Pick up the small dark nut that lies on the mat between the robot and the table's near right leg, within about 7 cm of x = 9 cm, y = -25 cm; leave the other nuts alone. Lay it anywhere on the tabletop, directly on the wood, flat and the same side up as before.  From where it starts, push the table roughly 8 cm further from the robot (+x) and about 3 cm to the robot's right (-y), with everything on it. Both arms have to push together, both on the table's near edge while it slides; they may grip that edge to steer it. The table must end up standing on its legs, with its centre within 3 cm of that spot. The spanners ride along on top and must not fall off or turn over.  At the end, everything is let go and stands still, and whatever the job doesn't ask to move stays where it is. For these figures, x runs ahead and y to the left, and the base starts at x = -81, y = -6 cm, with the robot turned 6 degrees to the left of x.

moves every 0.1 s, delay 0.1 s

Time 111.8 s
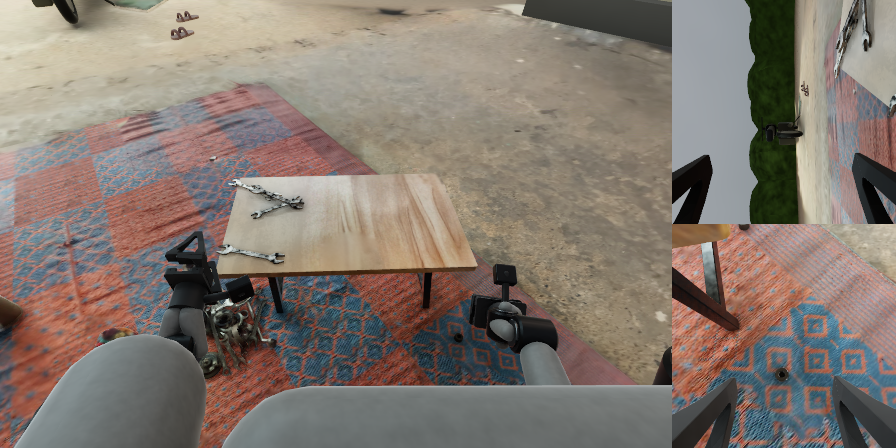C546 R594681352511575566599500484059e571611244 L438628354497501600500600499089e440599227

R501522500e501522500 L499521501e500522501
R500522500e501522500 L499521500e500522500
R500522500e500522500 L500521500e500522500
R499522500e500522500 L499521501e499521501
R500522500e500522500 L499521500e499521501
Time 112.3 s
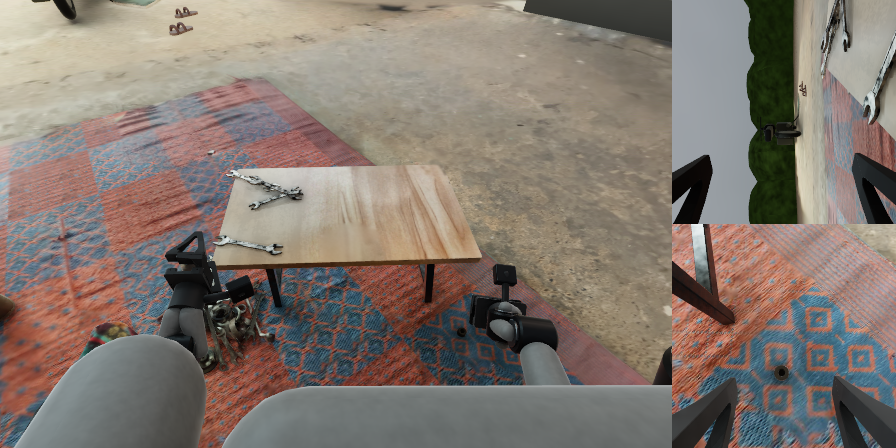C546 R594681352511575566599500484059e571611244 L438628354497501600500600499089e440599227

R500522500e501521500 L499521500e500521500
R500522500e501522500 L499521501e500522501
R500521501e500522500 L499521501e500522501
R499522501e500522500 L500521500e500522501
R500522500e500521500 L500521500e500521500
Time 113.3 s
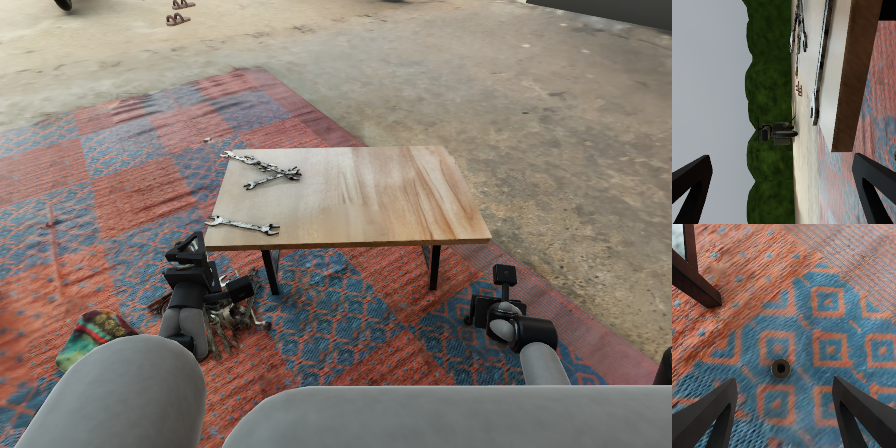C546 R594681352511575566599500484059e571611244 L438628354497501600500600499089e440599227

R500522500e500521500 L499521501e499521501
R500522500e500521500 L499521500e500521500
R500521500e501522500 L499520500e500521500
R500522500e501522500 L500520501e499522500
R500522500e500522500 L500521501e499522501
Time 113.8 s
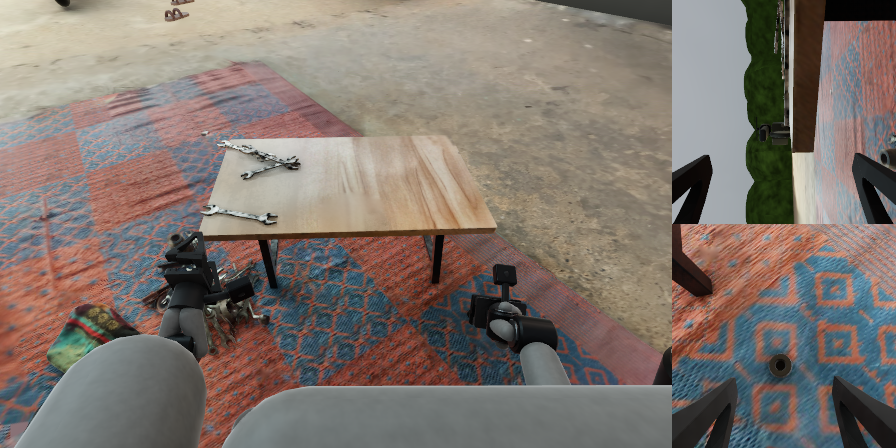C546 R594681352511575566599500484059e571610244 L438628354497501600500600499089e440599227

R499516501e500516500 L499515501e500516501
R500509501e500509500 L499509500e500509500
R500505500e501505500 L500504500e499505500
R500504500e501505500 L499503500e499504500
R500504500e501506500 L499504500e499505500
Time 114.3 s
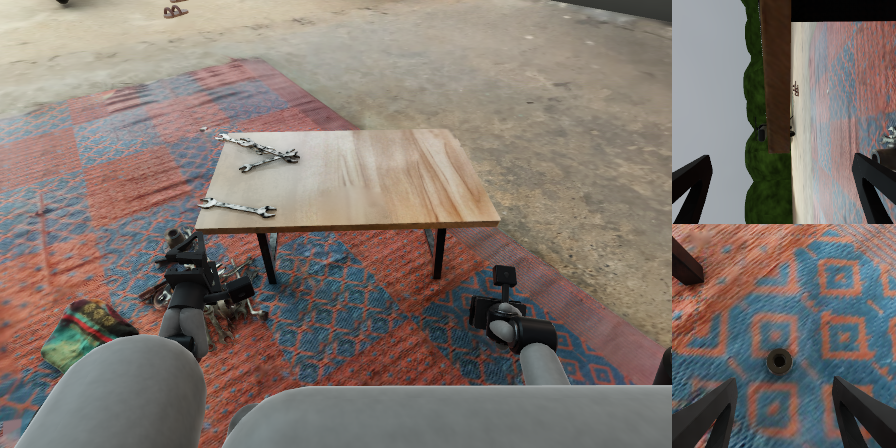C546 R595681351511575566599500483059e571611244 L438628354497501600500600499089e440599227

R499504501e500506500 L500504500e499505501
R499503501e500505500 L499503501e499504501
R500503500e501505500 L499502501e499504501
R500504500e501506500 L499503500e498505500
R500504501e500506500 L499504500e498505500
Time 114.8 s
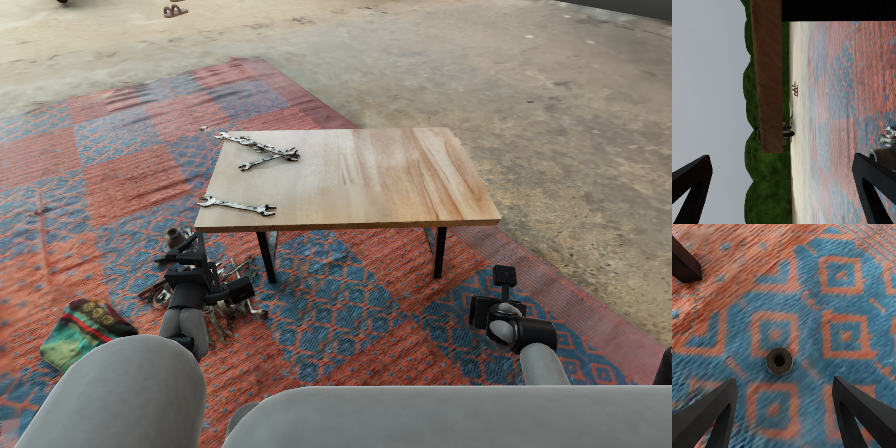C546 R595681352511574566599500484059e571611244 L438628354497501600500600499089e440599227

R500504501e500505500 L499503501e499504501
R500504500e501505500 L499502501e499504500
R500503501e501506499 L499502501e498505500
R500503501e500506500 L500504500e498505500
R500504500e500505500 L500502500e499504500
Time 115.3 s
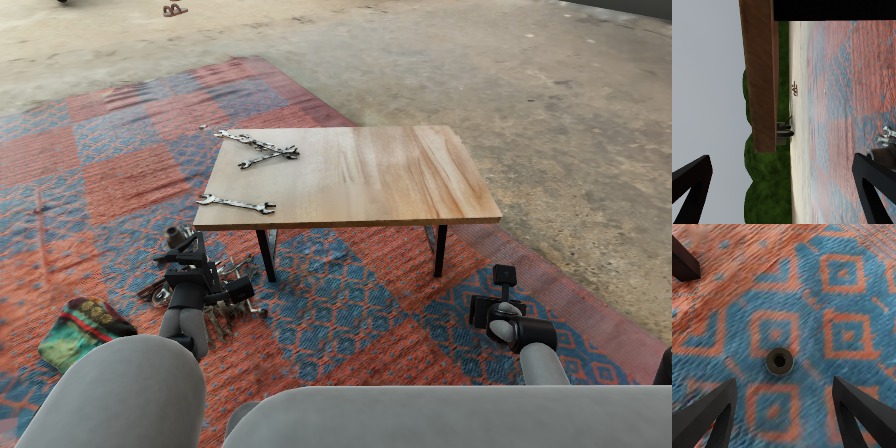C546 R594681352511574566599500483059e571611244 L438628354497501600500600499089e440599227

R500503500e501504500 L498501500e498503500
R500503500e501504500 L499500501e498503500
Re501504499 Le498503500
Re501504499 Le498503500
Re501504499 Le498503500
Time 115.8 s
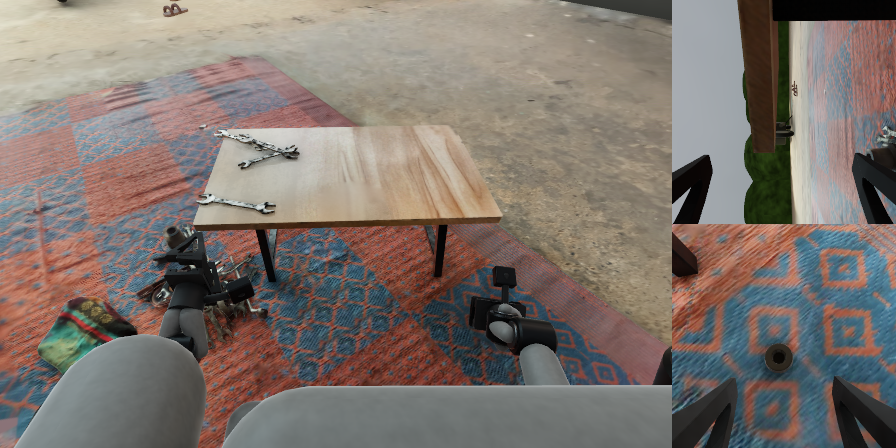C546 R595682351511575566599500483059e571611245 L438628354497500600500600500089e440599227

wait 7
R500506510500499500495
R501510517500499500495
R499508521
R496502516
R496505510
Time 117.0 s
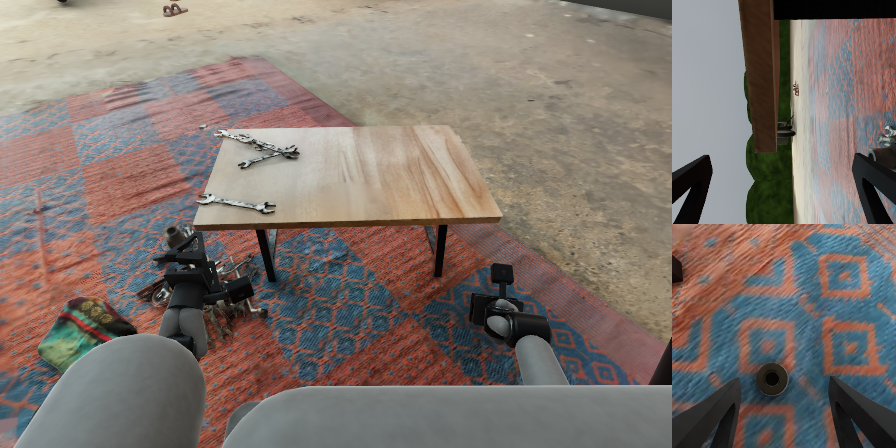C546 R596685357512575565599499483055e572610251 L438628354497500600500600500089e440599227

R496509506
R496512503
R496509503
R496507505
R497503505
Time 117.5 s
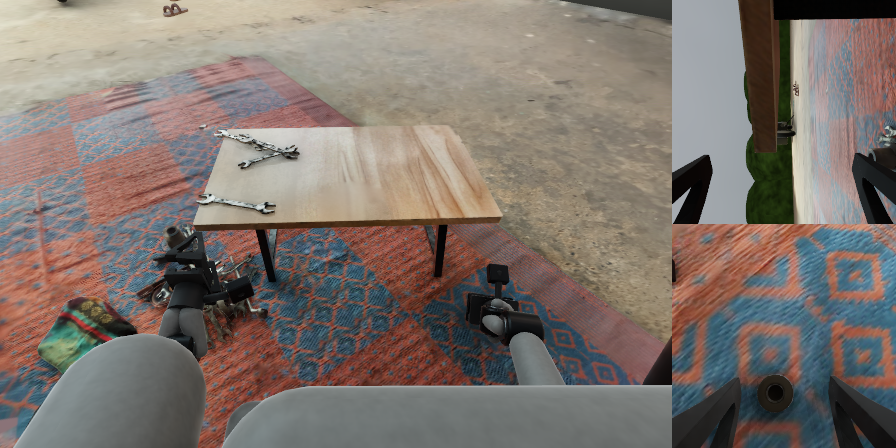C546 R596690358512575565599499483055e571609256 L438628354497500600499600500089e440599227

R497505503
R498507502
R498506501
R498502501500499501460
R498500502500499501460
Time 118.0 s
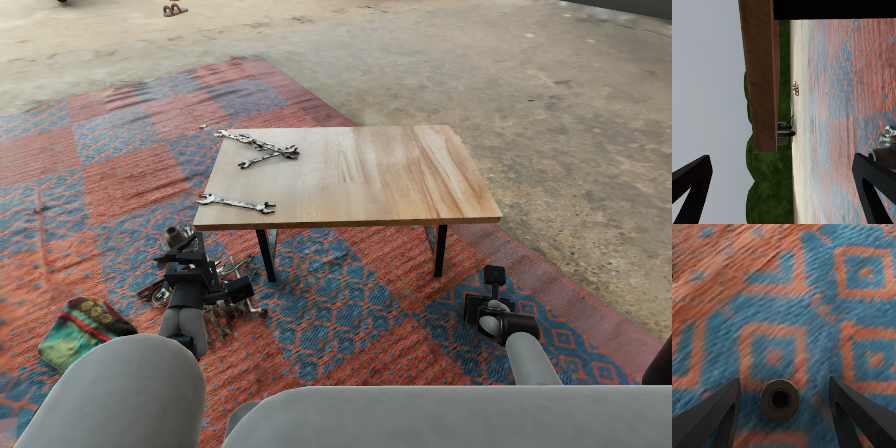C546 R595692359511575565599500484041e571608258 L438628354497500600499600500089e440599227

R499500501500500500460
R499501500500500500478
R499501499500500500478
R499501499500500500478
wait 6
R501490496
R501479493
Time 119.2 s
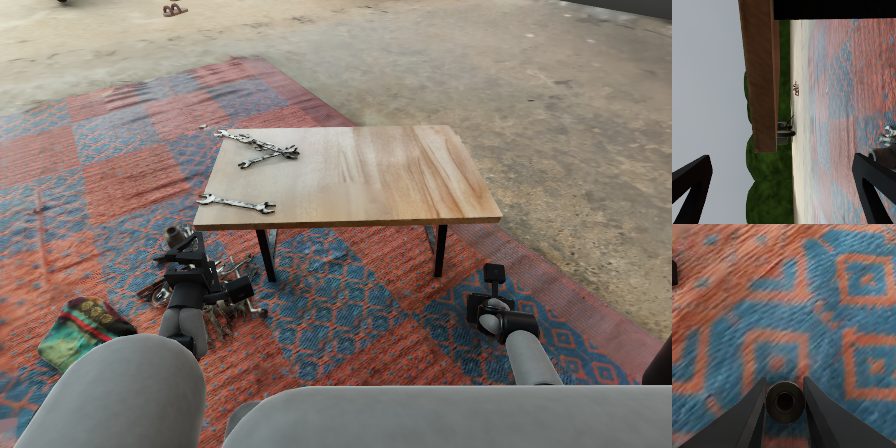C546 R595689360510574566599500484023e572609255 L438628354497500600499600500089e440599227

R503463488503498500490
R503453482505497500490
R501450482505496500490
R500451486505496500490
R499448495506495500490
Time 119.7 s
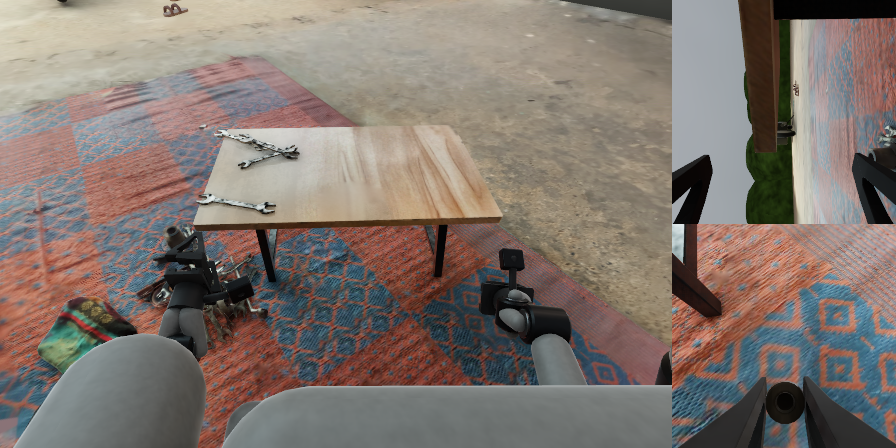C546 R595664355508568573599500489023e574610241 L438628354497500600499600500089e440599227

R496446502506495501490
R494445508506494501490
R493445511506494500490
R493445511504493500490
R492443513503493500490
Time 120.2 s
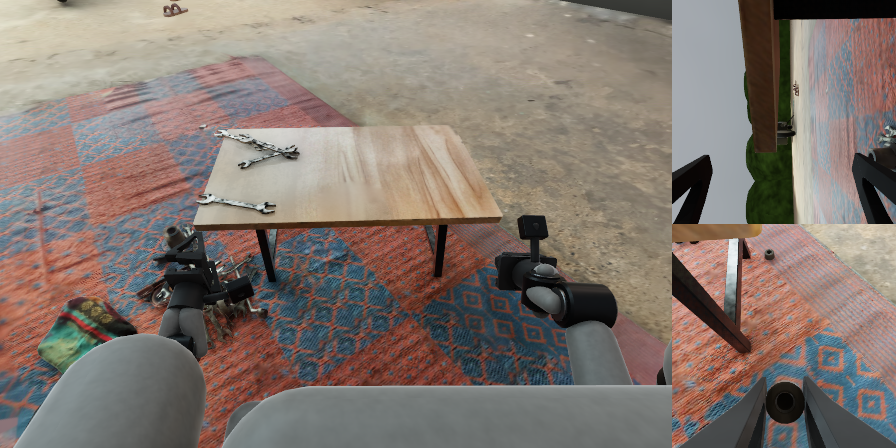C546 R592637358500561579600501499023e579609240 L438628354497500600499600500089e440599227

R493442515500494499490
R490442517496495500490
R485449527494497500490
R480454538494499499490
R474476539495499500490
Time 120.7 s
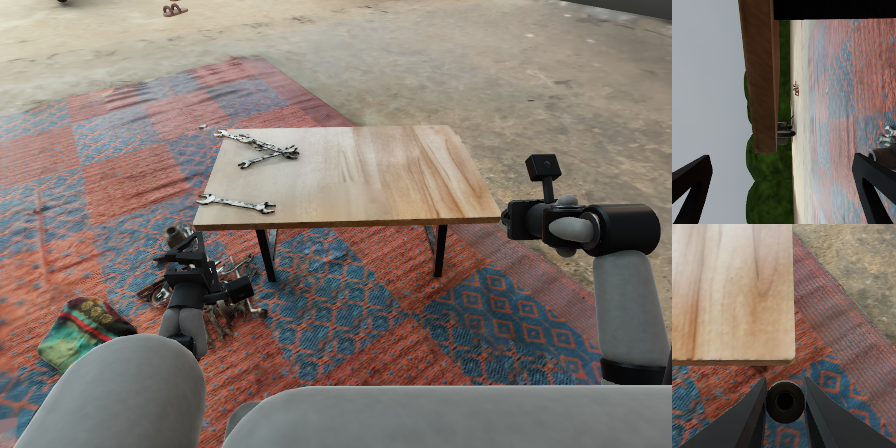C546 R586612368496568573600501505023e583604256 L438628354497500600499600500089e440599227

R478491536496500500490e494484543
R484503530495501499490e493486533
R486502521497499500490
R489504516498499500490
R493511512
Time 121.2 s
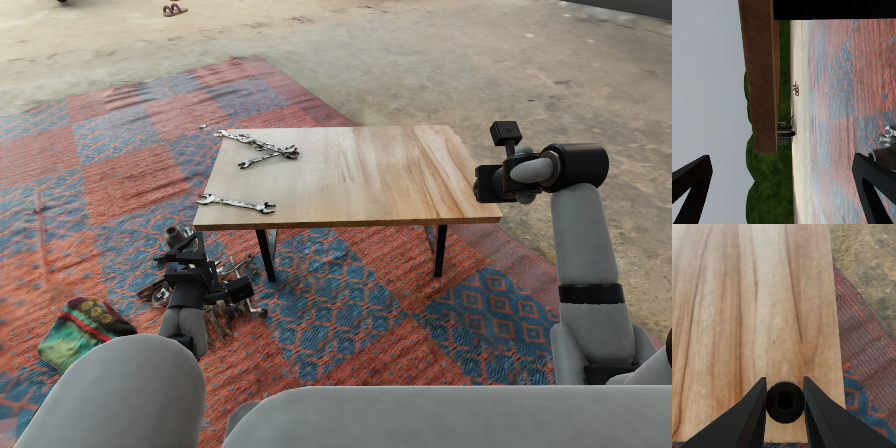C546 R578611381496572569600501505023e580598273 L438628354497500600499600500089e440599227

R493515510497501500490
R494512507
R496508507
R497503506
R499506503499500499490
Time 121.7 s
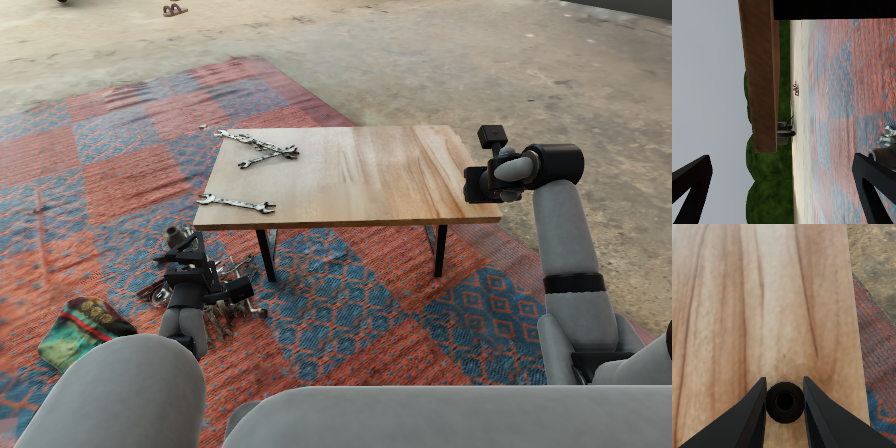C546 R576617384496574567600501504023e578597276 L438628354497500600499600500089e440599227

R499507502
R499508502
R499508502
R499508501
R499506500
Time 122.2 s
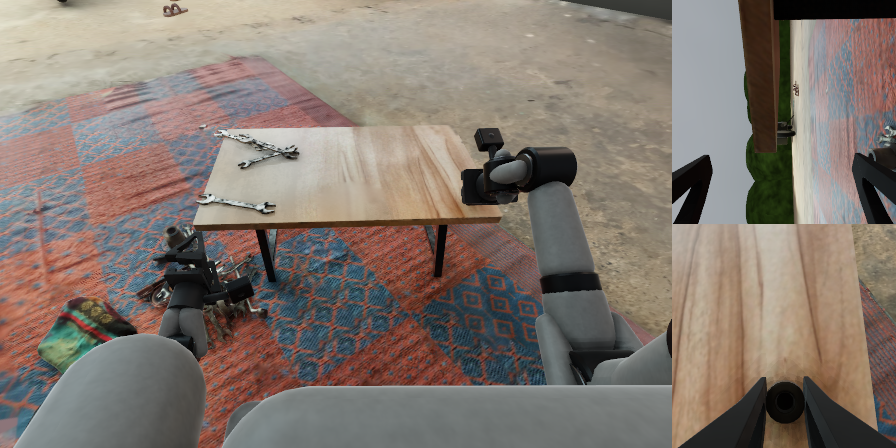C546 R576619385496574567600501504023e578597276 L438628354497500600499600500089e440599227

R499504500
R499504500
R500503500
R500502500
R499502500e496502500
R499502500e496503500
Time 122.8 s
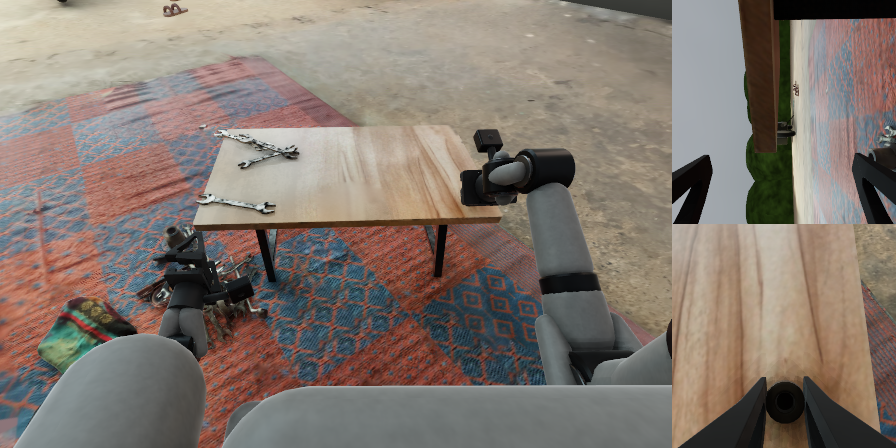C546 R577619385498574567600499504023e578597276 L438628354497500600499600500089e440599227

R497502499
R499501499
hold
hold
hold
hold
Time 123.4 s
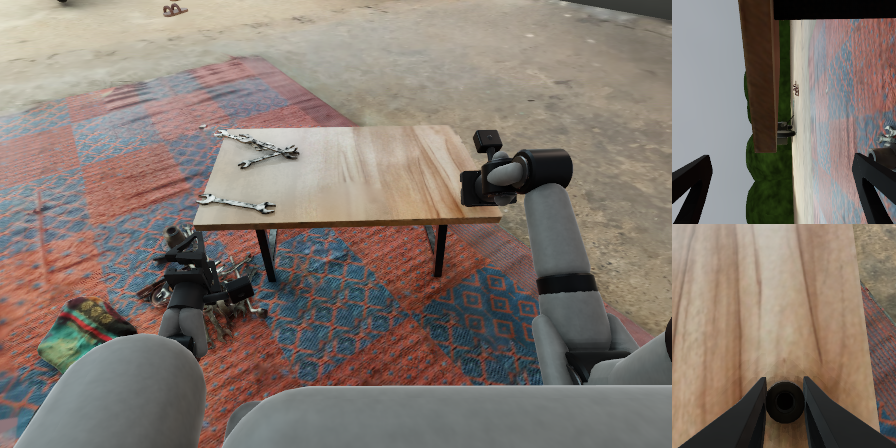C546 R576620385497574567600500504023e577597276 L438628354497500600499600500089e440599227

hold
hold
R500501500500500500518
R500501500500500500518
R500501500500500500517
hold
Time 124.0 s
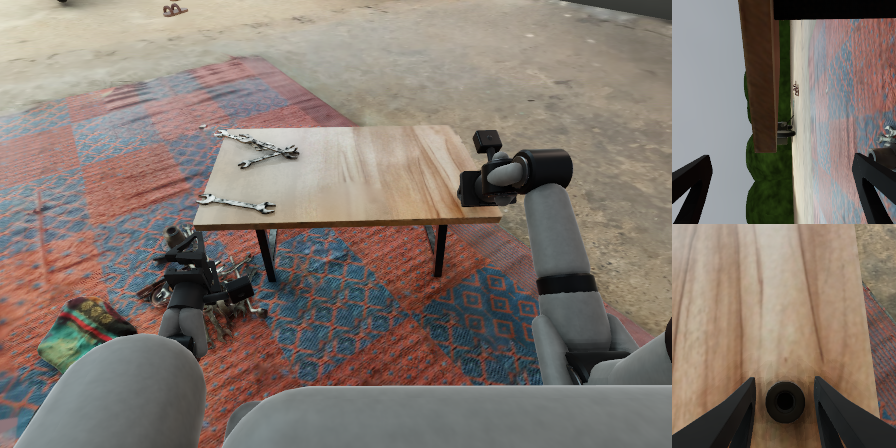C546 R576620385497574567600500504039e577598276 L438628354497500600499600500089e440599227

hold
hold
hold
R500496496502498496540
R501492492504496491540
R501488484508493483537
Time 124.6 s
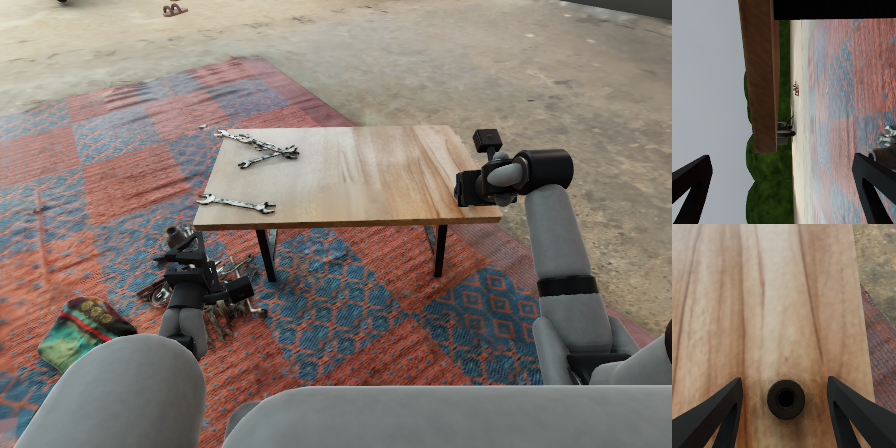C546 R575617384498573569600496507072e580598273 L438628354497500600499600500089e440599227

R504486477510491478518
R504489471511490475507
R506492470511490474500
R504498468511490475500
R503502467511490475500e529494458
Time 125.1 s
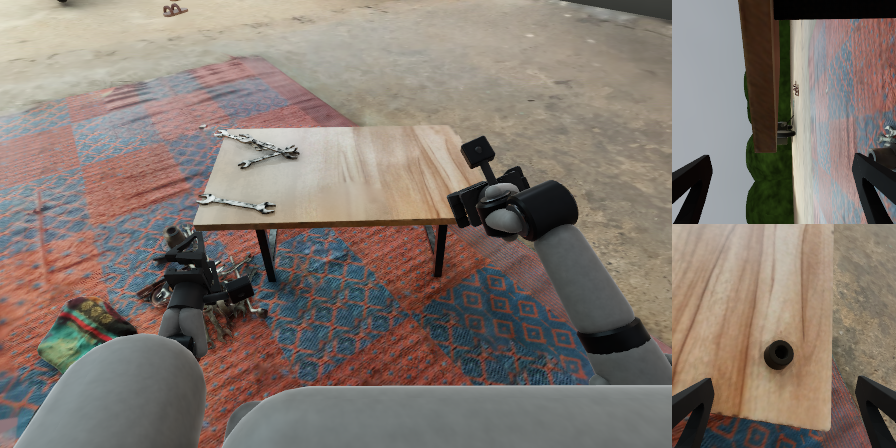C546 R575610371510555583587454519089e595597258 L438628354497500600499600500089e440599227

R502510468510490475500e524493459
R497518469509489476500
R497527478510490476500
R498530486511490476500
R499534496510490476500e498503489
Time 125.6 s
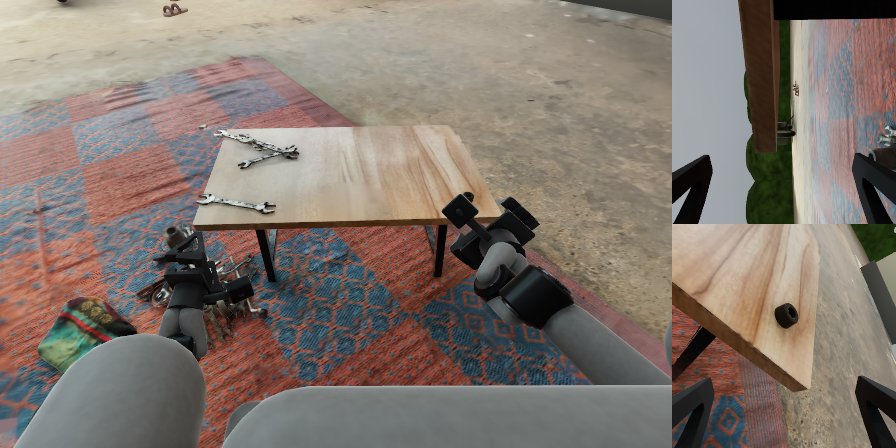C546 R574617360513531594556419519089e605593243 L438628354497500600499600500089e440599227

R500530503511489475500e491509494
R498521502510490477500
R497507500511490478500
R498496502512490480500
R502495503511491480500e498504496
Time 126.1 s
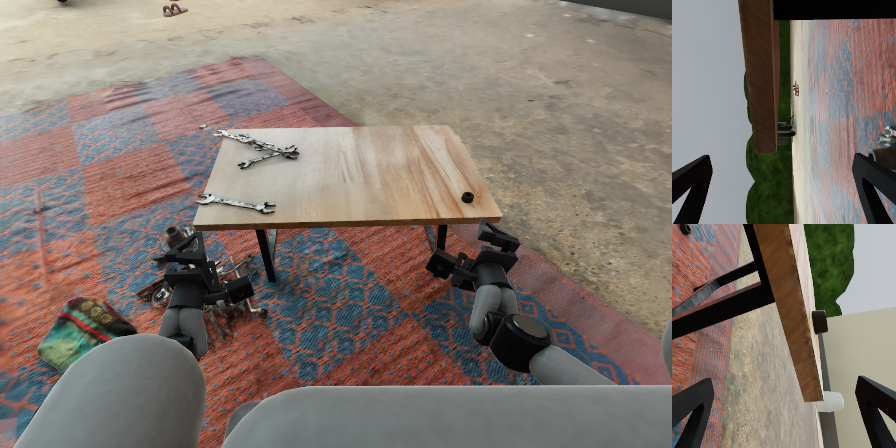C546 R574625360504509599515402508089e604594241 L438628354497500600499600500089e440599227

R500498501507493486500e493509490
R501504498503497492500
R499506498501498497500
R500503500
hold
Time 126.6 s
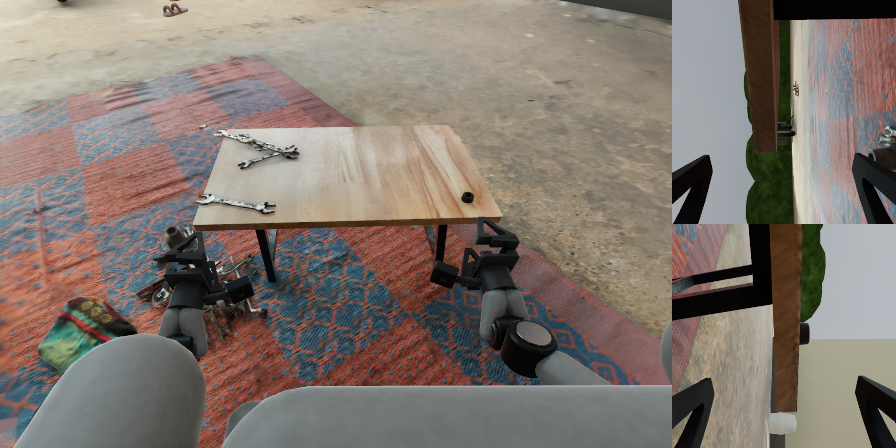C546 R574625361498502600500400502089e604594240 L438628354497500600499600500089e440600227

hold
hold
R499499512501499500481 L500496514500500500481
R499498525501499500481 L499491527500500500481
R498495533502500500476e480515517 L499487537501500500476e510509528
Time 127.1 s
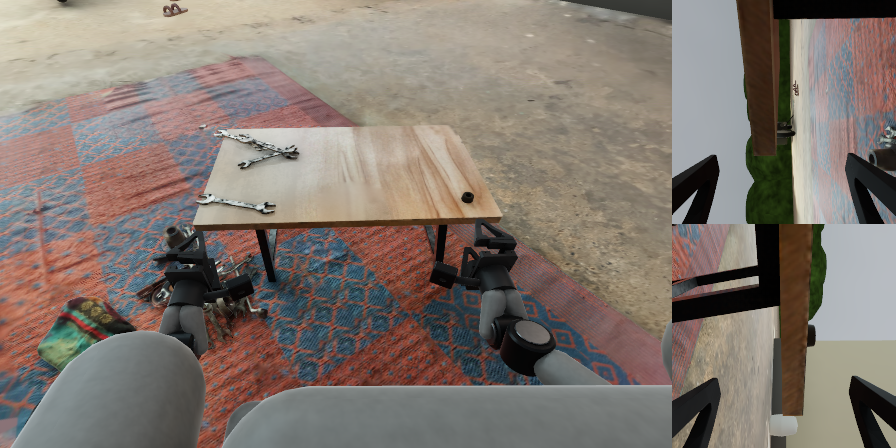C546 R574625364498501600500400501069e602596242 L438627359497501600500600499069e441600231

R497493535502499499487e476517517 L499488538501500500487e513510530
R500498526501501500482 L501495528500500499482
R500501518500501500490 L500498520500500500490
R500498511500500500460 L502501510500501500460
R499498505500499500460e495504500 L502502504499501500460e506504503
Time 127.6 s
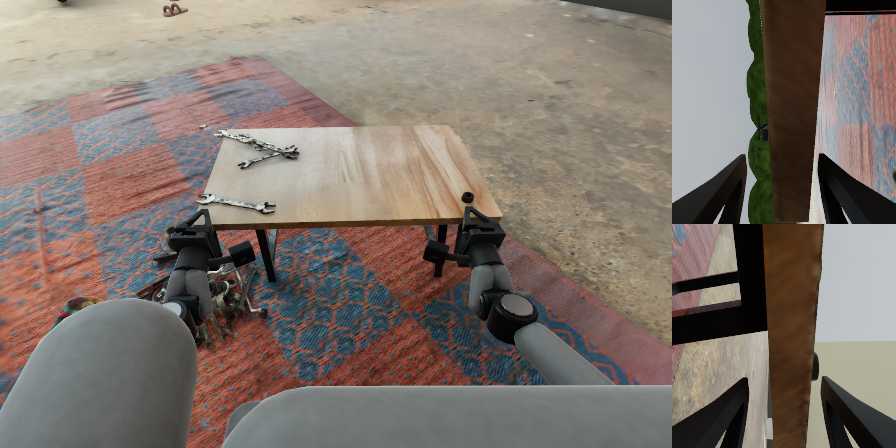C546 R573624375498499600500400499032e595600249 L436623371496499600499600501032e443602241

R500501501499500500468e495504497 L502502500499500500468e506504499
R501500501500500500482 L504500500500501500482
R501499501500500500481 L503500500500501500481
R501499501500500500481 L502499500500501500481
R502500502 L503499502
R503500504 L505500503
R504501506 L505500506
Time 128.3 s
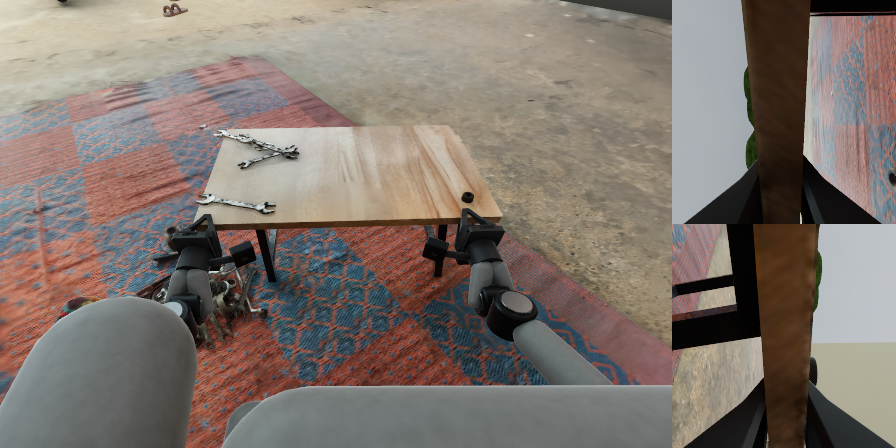C546 R573624376497500600500400500019e593601249 L436624371496500600500600500019e445603242

R506500508e488508500 L506500508e513507506
R507500510e486509501 L508499511e515508509
R507501510 L509499512
R506501510 L507499512
R508501510 L509498512
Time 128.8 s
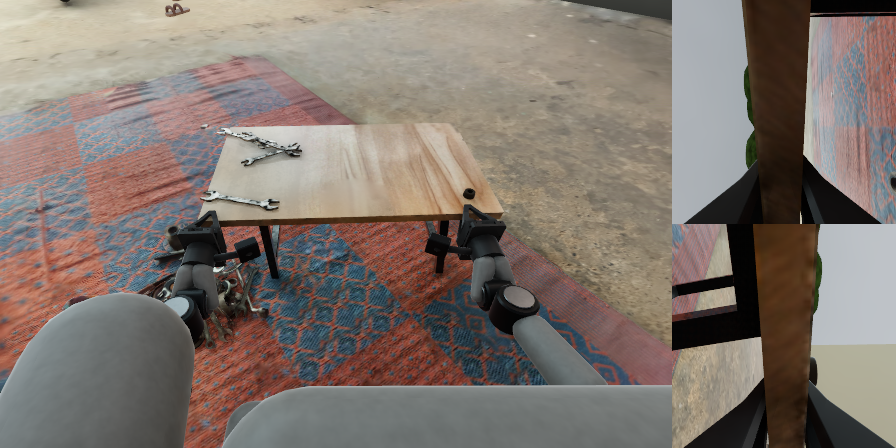C546 R575624380496500600500400500019e590603251 L438624375496500600500600500019e449605245

R509500511e490505506 L509499513
R509500511e489505506 L510499513e512504512
R509500510 L509499513e513505512
R508500510 L509499512
R509500510 L510499513
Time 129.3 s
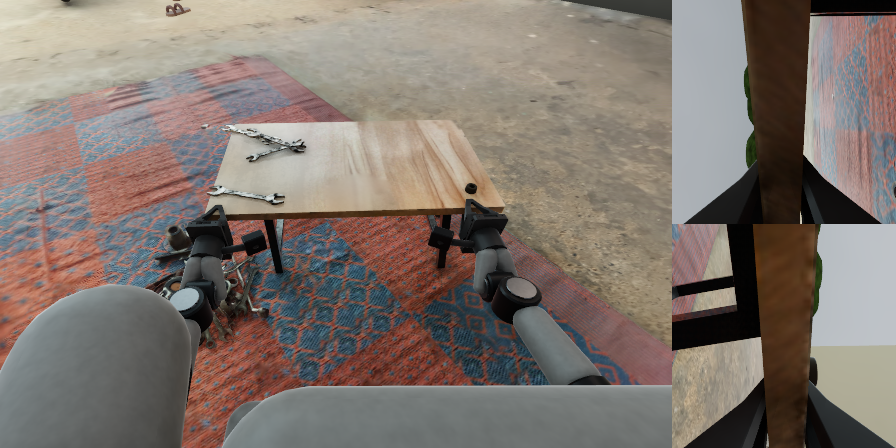C546 R577624384496500600500400500019e587604254 L441624380496500600500600500019e452606249

R510500510e491503508 L511499513
R511500511e490503508 L511499513
R510501511 L511499513
R509500510 L510499512e511502512
R510500510 L511499512e512502512
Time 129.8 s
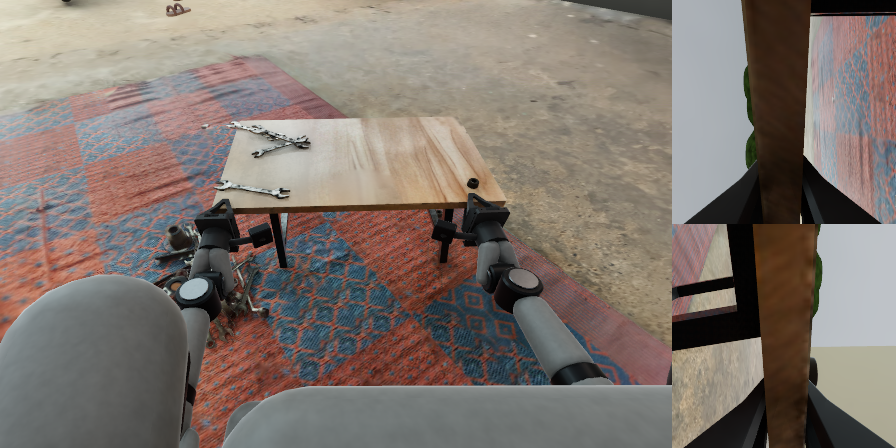C546 R580624389496500600500400500019e584604258 L443624384496500600500600500019e454606254

R510500510 L511499512
R510500510e492501509 L510499512
R508501506e490503505 L509499509
R508501506 L508499508
R507501506 L508499509
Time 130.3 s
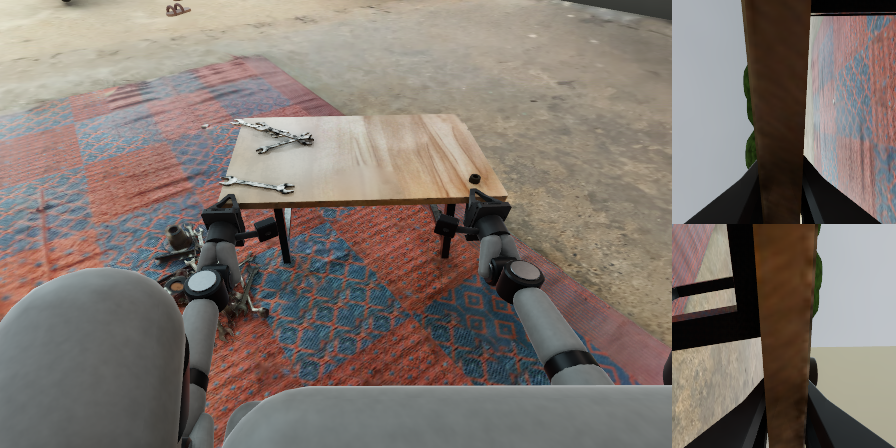C546 R582624392496500600500400500019e582603262 L445624388496500600500600500019e457606258

R508501507 L508499509e509501509
R508500506 L508499508e510501509
R508501506e493501506 L508500508
R507501504e493502504 L507500506
R506501502 L506499504
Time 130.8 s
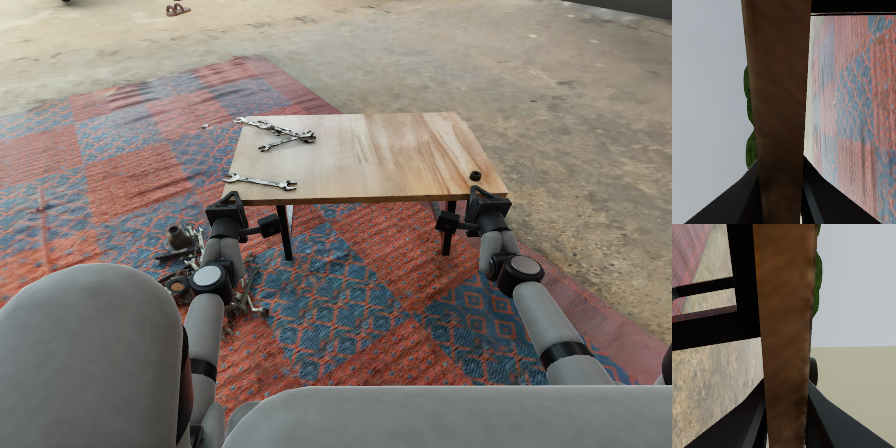C546 R583624395496500600500400500019e581603265 L446624390496500600500600500019e460606260

R505501500 L505499503
R505501500 L505500503
R505501500 L505500503
R505501500 L505500503
R505501500 L505499502
R504500500 L505499502
R504501500 L505500502
R504500500 L505501502
R504501500500502499521 L505501502500501500521
R504500500500502499521 L505501502500501500521
R503501500500501500519 L505500502500501500519
R492502500
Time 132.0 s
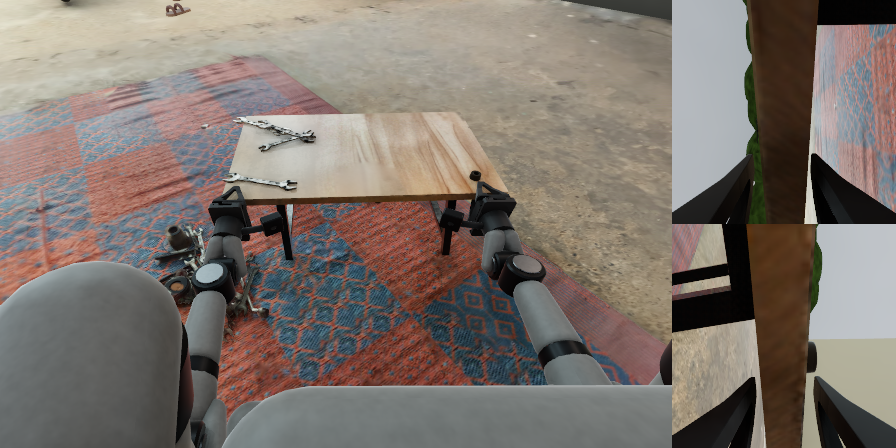C546 R586624395500500600500400500039e580603265 L448624391497500600500600500038e460605261

R492501500 L498503499
R495500500 L499503500
R495500500 L499502499
R496501489500499500540 L499501488500500500540
R498501477500500500540 L500501478500500500540
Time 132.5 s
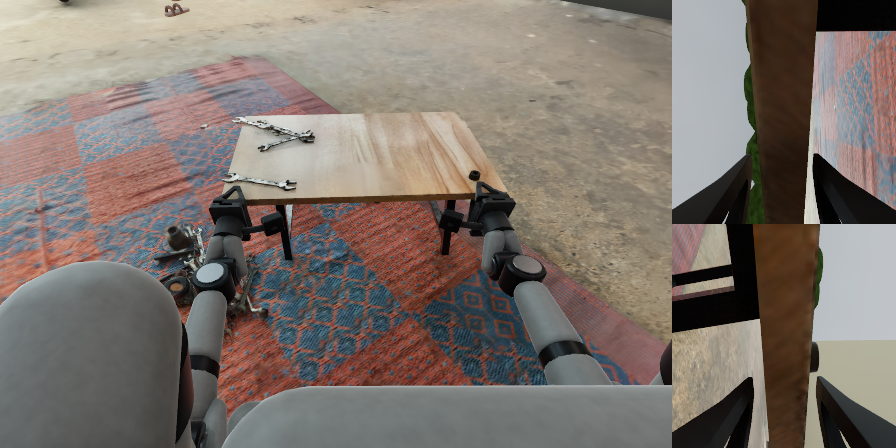C546 R585622395498499600500400499052e580604262 L449623390497500600500600500052e460606258

R502505463499500500537 L501504464500500500538
R505512454498501500518 L499506455499500500518
R507510461498501500508 L497505462499499500508
R507508472 L497505472
R505503487e495505486 L498502487
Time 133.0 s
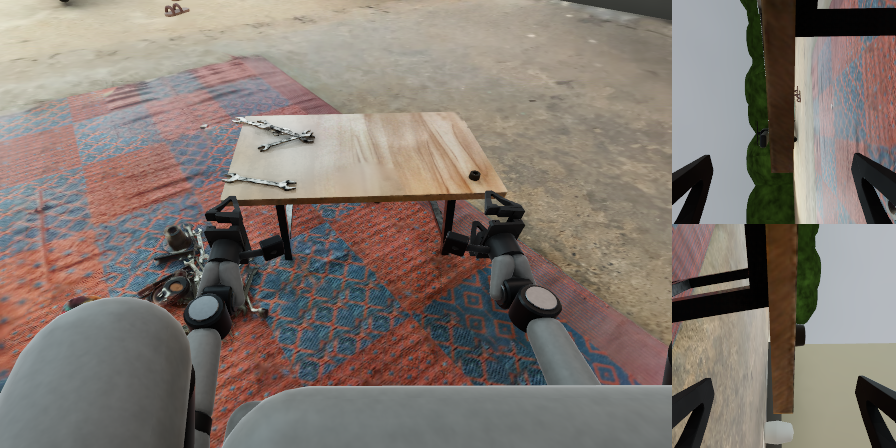C546 R583624377496500600500400500089e581607247 L451625374498501600500600499088e460609244

R504500496e494504495 L496499495
R504500499 L497499499
L497498500
R502500500 L497498500
R502501500 L497498500
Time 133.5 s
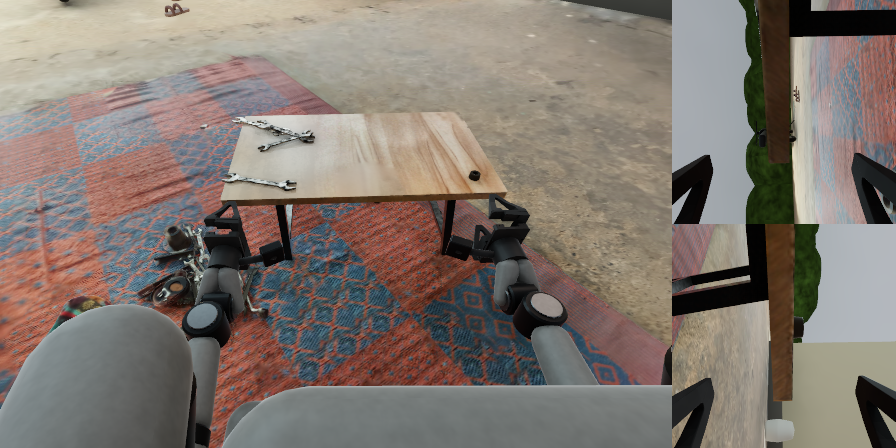C546 R584624377497500600500400500089e581608245 L450625373498500600500600500088e460610241

R502501500 L498499500
hold
hold
hold
hold
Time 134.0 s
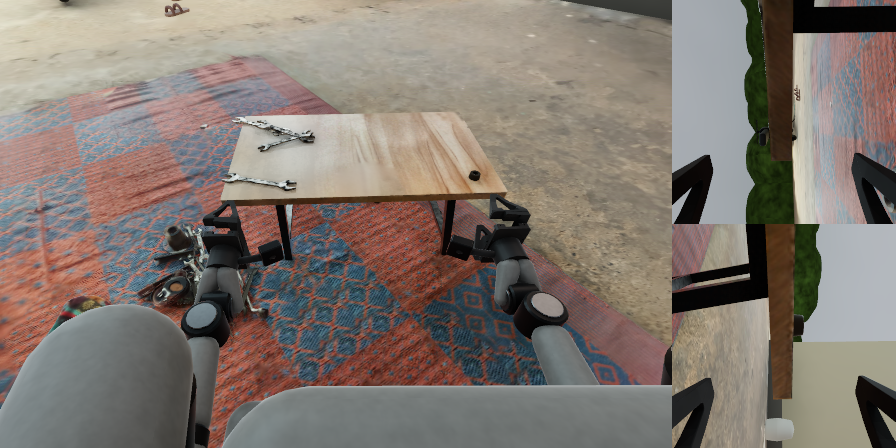C546 R585623377497500600500400500089e581608245 L450625373498500600500600500088e460610241

hold
hold
hold
hold
hold
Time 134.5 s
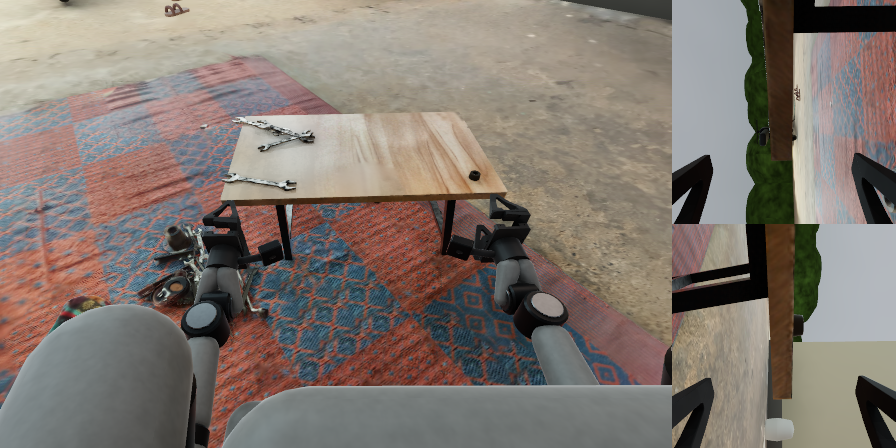C546 R585623377497500600500400500089e581608245 L450625373498500600500600500088e460610241

hold
hold
hold
hold
hold
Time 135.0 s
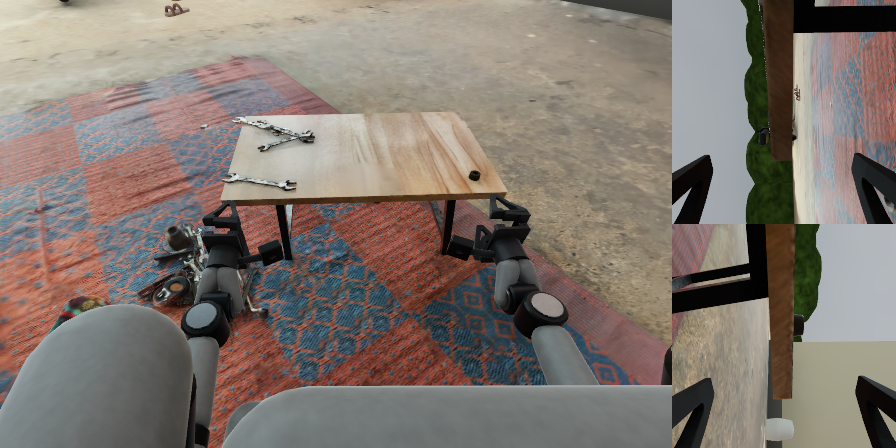C546 R585623377497500600500400500089e581608245 L450625373498500600500600500088e460610241

done
